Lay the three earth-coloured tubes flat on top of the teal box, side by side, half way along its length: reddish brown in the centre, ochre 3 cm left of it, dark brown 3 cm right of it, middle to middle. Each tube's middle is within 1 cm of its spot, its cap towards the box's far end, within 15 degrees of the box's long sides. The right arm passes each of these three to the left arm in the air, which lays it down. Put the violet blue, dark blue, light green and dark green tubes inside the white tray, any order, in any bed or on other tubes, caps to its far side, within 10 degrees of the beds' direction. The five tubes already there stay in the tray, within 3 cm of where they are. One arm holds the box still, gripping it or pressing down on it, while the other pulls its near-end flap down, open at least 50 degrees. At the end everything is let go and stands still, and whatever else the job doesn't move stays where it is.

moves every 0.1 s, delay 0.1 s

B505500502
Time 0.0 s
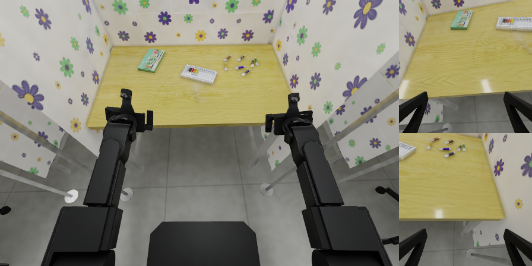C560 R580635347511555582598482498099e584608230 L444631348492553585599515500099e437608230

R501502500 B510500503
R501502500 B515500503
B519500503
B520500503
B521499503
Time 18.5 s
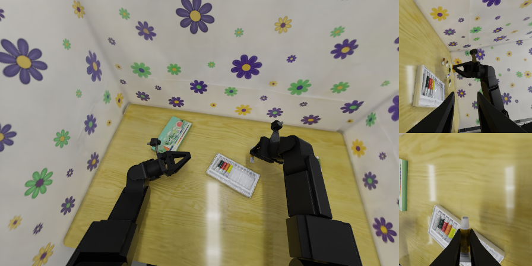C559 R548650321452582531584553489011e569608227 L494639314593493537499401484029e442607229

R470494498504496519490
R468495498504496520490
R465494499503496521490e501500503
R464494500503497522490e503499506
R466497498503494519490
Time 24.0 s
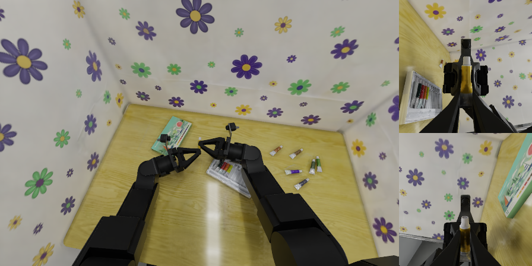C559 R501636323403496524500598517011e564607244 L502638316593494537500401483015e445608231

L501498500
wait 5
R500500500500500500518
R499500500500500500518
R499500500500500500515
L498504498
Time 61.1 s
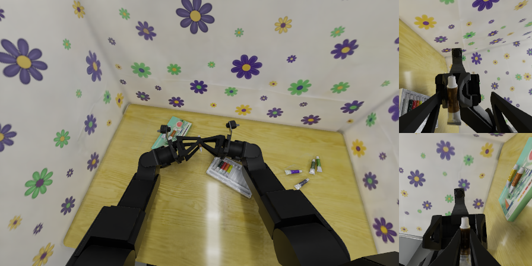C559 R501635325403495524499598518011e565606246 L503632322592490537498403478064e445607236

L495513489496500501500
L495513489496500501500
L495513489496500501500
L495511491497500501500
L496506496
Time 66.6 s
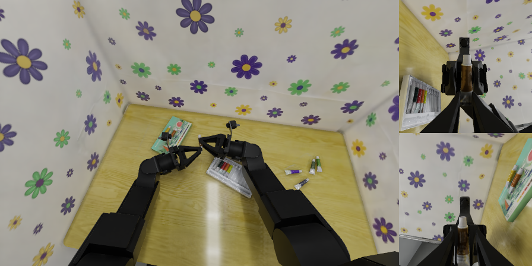C559 R501635325403495525499598518027e565606246 L504636317593493537500402482015e444607233

L499503499
L499502500
L498502500
R515500497499500499500 L486503495500500501490
R529501493499501499500 L474504491501500502490
R541502494496508494500 L472507497502500511490
R545508493490513489500 L473511502503500520490
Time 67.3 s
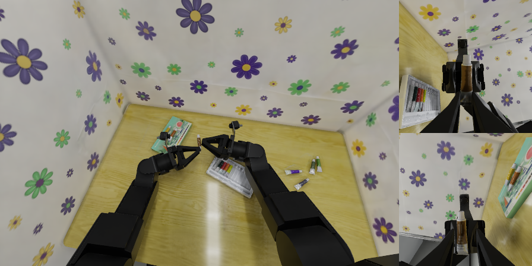C559 R506636324403497526501599514028e567606243 L501636317593495535502402480015e442607233

R541501490491515488500 L479505507505500522490
R537496493491515487500 L483503510506500524490
R537492495492515487500 L483500511506500523490
R539492496492516487500 L484499512506501523490
R540495495491516487500 L485499513507502523490
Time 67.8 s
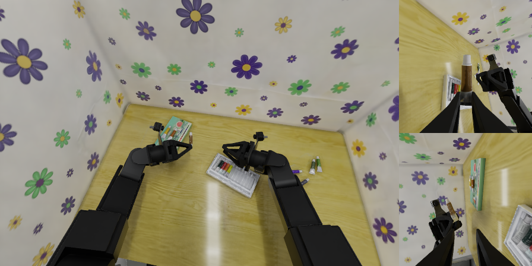C559 R524641320416527547523596486028e574607223 L493641322588531536541413473015e435605233

R538495495491515487500 L487497515508502523490
R538495495491515487500 L486496517507502523490
R538495495491515488500 L487492521508502523490
R538496495491515488500 L487490526509503523490
R536497495490515487500 L488488526509503522490
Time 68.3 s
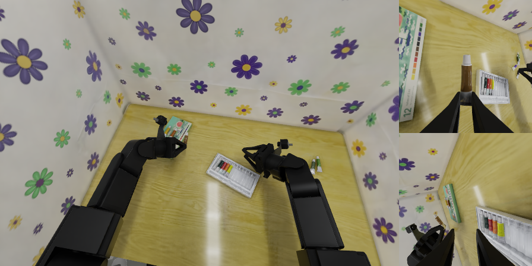C559 R543644318441557558537582457028e574606213 L488646326569563536573440466014e431604235

R535497495490515488500 L486490525509502524490
R533496495491515488500 L487491523508502523490
R534498495490516488500 L488491524508503522490
R531496498490515489500 L488491525508503523490
R530498498490515489500 L487493524507502523490
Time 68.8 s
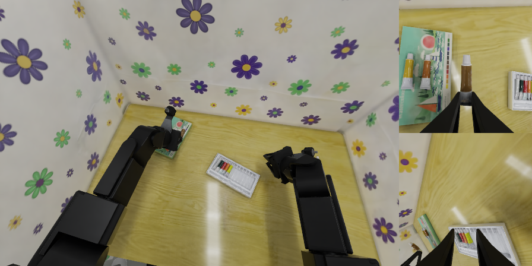C559 R563647312475581552538558428028e574606213 L482647334538582541589479459014e431603243

R529495503491515489500 L489495522506502521490
R529496501490514488500 L493503516500502512490
R529498501490513488500 L497510511494501504490
R532501500489514488500 L493514508493499503490
R537503498488515487500 L496511507494499501490
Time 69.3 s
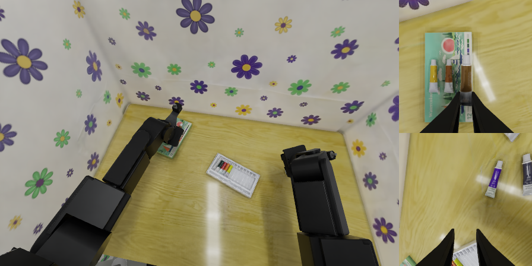C559 R579647309507593537523534409028e575607222 L478650339518590541590502456014e431601251

R535506497487513487500 L501505507496500500490
R532508497486512489500 L501500509
R522514499487507492500e499498526 L501496509
R513517502488502496500e493499521 L500496508
R498522497490502502500 L501495508
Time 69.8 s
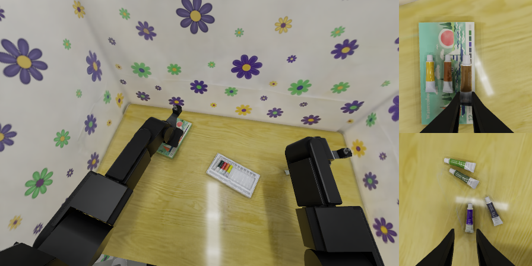C559 R595650308532594513509510401028e579606235 L477654339517592535590500456014e432601253

R494519498492501501500 L501495508
R495512500495501501500 L501495508
R497507502497500501500 L501495508
R496503502e487502503 L501495506
R497502501e487503501 L500498503
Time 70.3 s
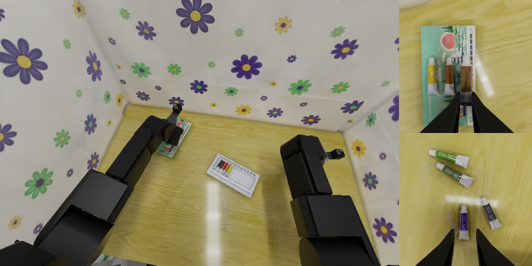C559 R596656307532595503508500400028e577605239 L477653340517592536590500456014e432600254

R491504500500502503500
R494503501
R496501502
R495501502
R496501502
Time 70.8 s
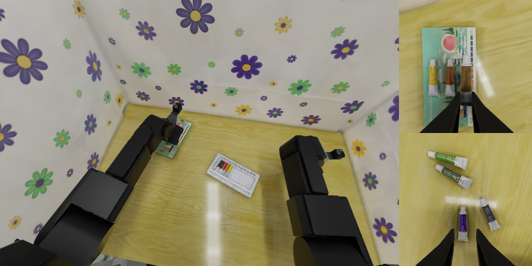C559 R596656306532595502507500400028e574606239 L477653341517592536590500456014e432600254

R497501501
hold
hold
hold
R500509501500500500509 L500507500
R500516501500500500509 L500514500
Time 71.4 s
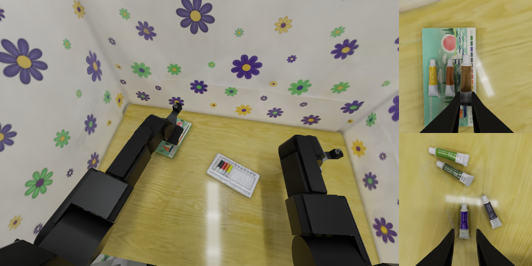C559 R594656307531595502507500400028e574606239 L477653341517592536590500456014e432600254

R496519498499501502505 L500517498
R497512497 L499511497
R500508498e485501501 L499508498
R502508501e484501502 L500507500
R496510499 L500509499
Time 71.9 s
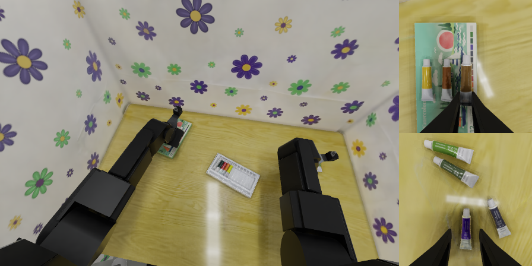C559 R595663308531595503508501400036e567607239 L478658341518591536590499457014e433600255

R497509498 L500508499
R501508498 L499507500
R500508500 L499507500
R498507500 L499507500
R498504500 L500504499
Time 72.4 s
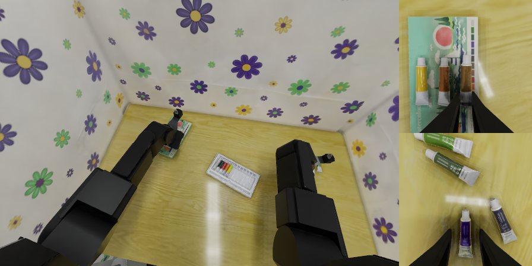C559 R595667308531595503507501400036e564607240 L478662340518591536590499457014e433600255

R499502499 L500502499
hold
hold
hold
R499500500500500500471 L499500500500501501514
R499500500500500500471 L500500500500500500512
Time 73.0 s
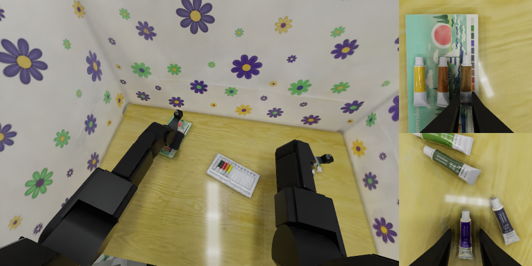C559 R594667308530595503507500400029e563607241 L478662340518592536590499456015e433600255

R500500500500500500484 L499500501500500500509
hold
hold
hold
L499487500
L499475499
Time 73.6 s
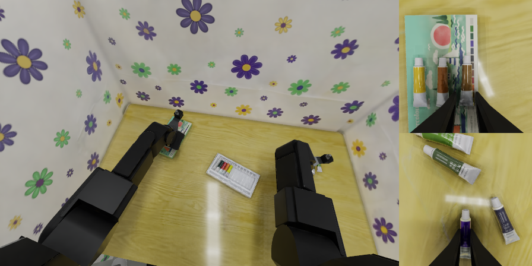C559 R594667308530595503507500400012e563607241 L478662340518592534590499456025e433600255

R499486500 L492469499508498497500
R498473500 L485474494513496495500
R490471502502491496490 L468489480514494495500
R484473503504484495490 L463506464514494494500
R469486493503479496490 L462508461514493494500
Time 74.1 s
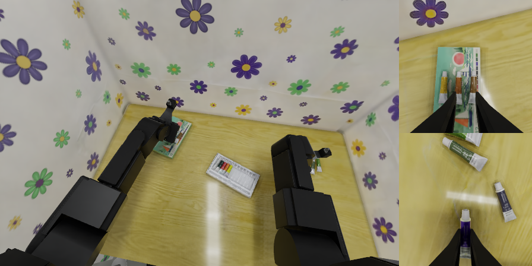C559 R589661310528596504511501401012e565607241 L476647344522582552591502459025e429601250

R461491493503477496490e490504470 L462502466515493494500
R455490495504476497490e488503473 L469500472513494495500
R445491496504477500490 L472503473508495496500
R445491495504476499490 L480505477505497497500
R450491495503476499490 L482506479503497499500
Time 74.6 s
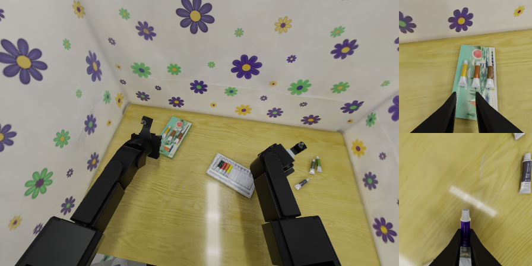C559 R569656308528594519548504412012e562608229 L462645336524561575595501469025e421601229

R449491494503476499490e505500489 L486507481501498499500
R449491495504477499490 L490508481500499500500
R454493495503477498490 L491508484
R462497493501479498490 L492508484
R477506494496487498490 L493508485
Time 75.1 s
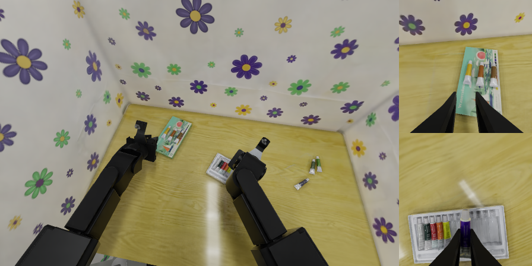C559 R540652308515593534581508442012e561609226 L459645334524556580596500471025e420601225

R495514494493494498490e511499513 L493508485
R504516497493498498490e512499515 L493508484
R507513500494498497490 L495507488
R507508501497499497490 L497503495
R506507499498499498490
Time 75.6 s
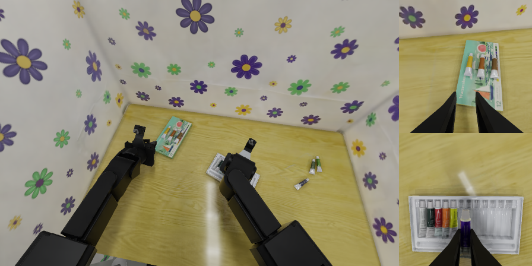C559 R535657306513595527586503449012e563608229 L458647330523557579596501471025e419600222

R505504498
R505502499e508499504
R506500500
R507500501
R508500500
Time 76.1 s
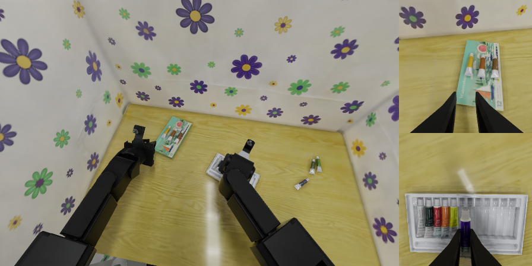C559 R534659305512596525586503449012e563608231 L457647330523557579596501471025e419600222

R507500500
R505500500
R502500500
hold
hold
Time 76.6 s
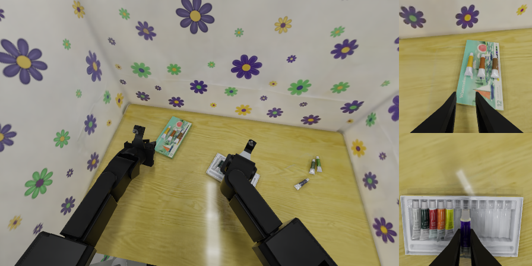C559 R536659305513596525586501449012e564608231 L457647330523557579596501471025e419600222

R502503501
R502507502
R503508500
R503508500
R503508501499502500490
R502507501e502499506
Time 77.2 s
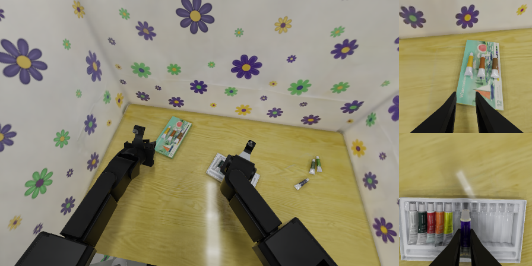C559 R537661306514596526586501450012e565608231 L457647330523557579596501471025e419600222

R500506501e503499507
R501505503
R502505500
R501504498
hold
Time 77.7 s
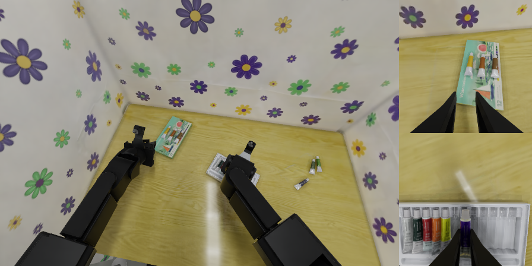C559 R537663306514596525586501448012e565608233 L457647330523557579596501471025e419600222

hold
hold
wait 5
R500500500500500500514
R499500500500500500510
R499500500500500500508
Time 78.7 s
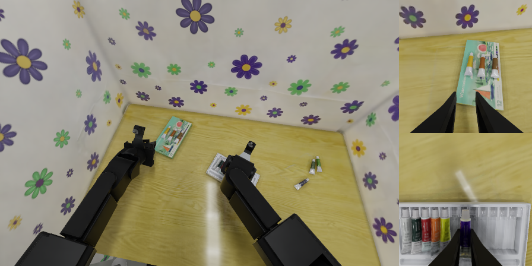C559 R537664306514596525586501448017e565608233 L457647330523557579596501471025e419600222

hold
hold
hold
R501486500
R502472499
R523469502504504500500
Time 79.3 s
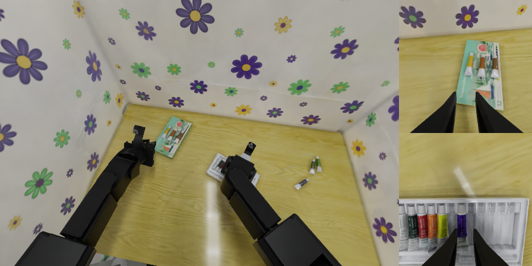C559 R537662304514597521585499448020e566608232 L457647330523557579596501471025e419600222

R541474502507508500500
R560483495506512500500
R567489488505514500500
R569491484505515500500
R567489488505515500500
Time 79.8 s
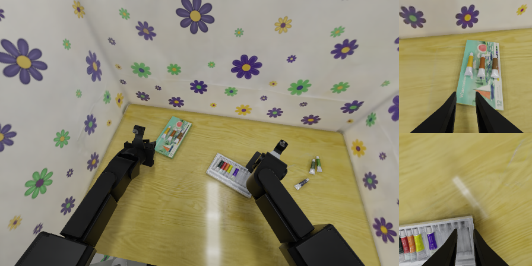C559 R560654303518595526575504434020e578606226 L457647330523557579596501471025e419600222

R567488489505515500500
R568488489506514500500
R566490488504514499500
R562493487502514499500e511494483
R539502494498508499500e507497496
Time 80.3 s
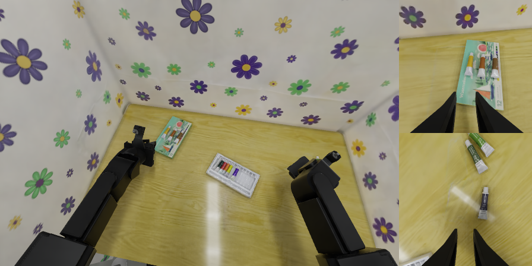C559 R588651298523594527558509419020e588603215 L457647330523557579596501471025e419600222

R520513494493504499500
R506517496492500499500
R503512500494500499500
R504505503496500499500
R504502503498499498500
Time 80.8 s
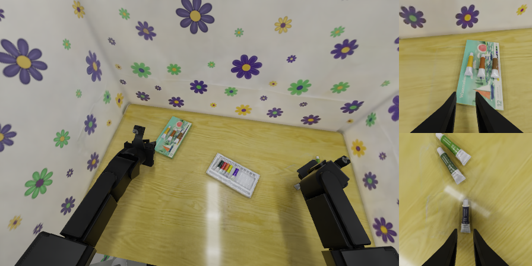C559 R598656295524595518551503414020e589602216 L457647330523557579596501471025e419600222

R505500502
R503499501
R503498501
R503498502
R503498502
R503498502
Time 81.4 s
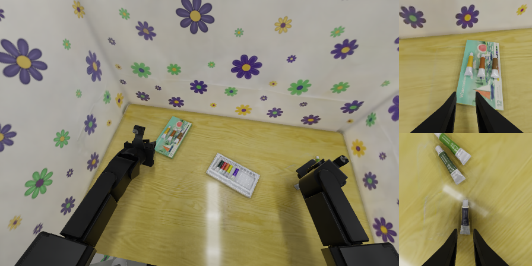C559 R598657295525596516552501414020e590602217 L457647330523557579596501471025e419600222

R502498501
hold
hold
hold
R501509501500500500516
R501516502500501500516
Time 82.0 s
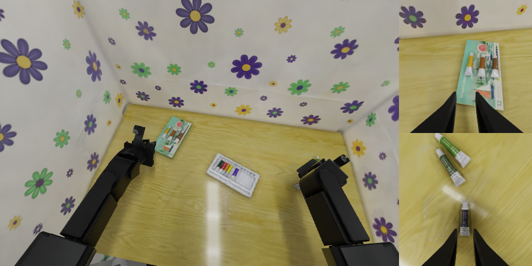C559 R599656296526595517552501415024e590602217 L457647330523557579596501471025e419600222

R498520499498502502509
R495514497499502503500
R492513498499501503500
R492513498
R492514498499502503500
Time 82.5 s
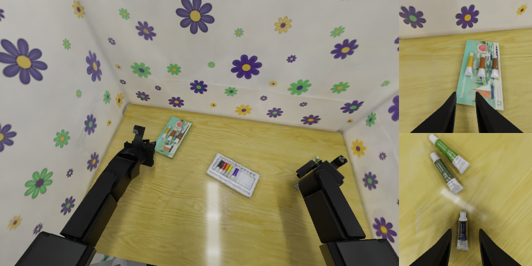C559 R602662297529594516553499415035e589603218 L457647330523557579596501471025e419600222

R492512499500502503500
R492512499500501503500
R492512498500501503500
R493511498500502503500
R492508498499502503500
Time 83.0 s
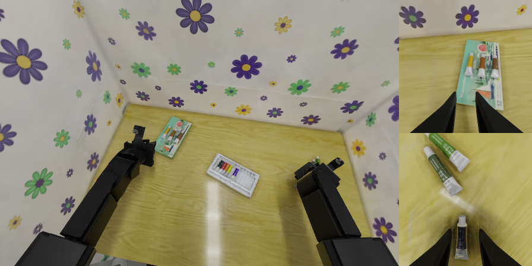C559 R602666297528594516552499415035e588603219 L457647330523557579596501471025e419600222

R491505499500501503500
R492504500
R491504499
R492504498
R492504498
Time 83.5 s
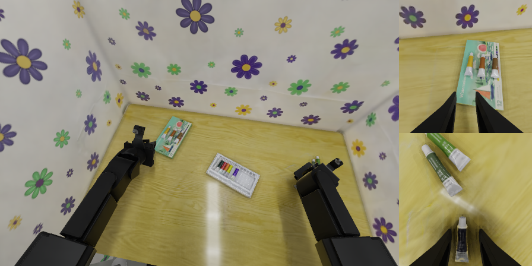C559 R602666297528595516552499415035e587603219 L457647330523557579596501471025e419600222

R494503498
R497502498
R499501499
R499501499
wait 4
R500500500500500500471
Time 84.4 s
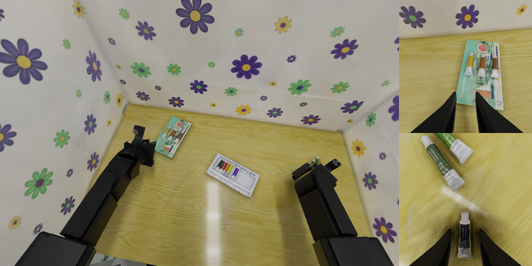C559 R600667297526595516551500414035e586604219 L457647330523557579596501471025e419600222

R500500500500500500471
R500500500500500500484
hold
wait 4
R499487500
R498473500
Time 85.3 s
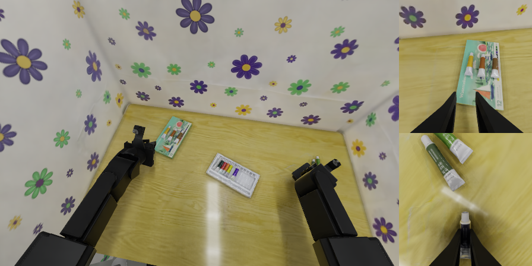C559 R600667296525596515551500414012e586604219 L457647330523557579596501471025e419600222

R484469507503494498490
R472470512505489497490
R454481507504486498490
R444487507505484498490
R435489507505484500490
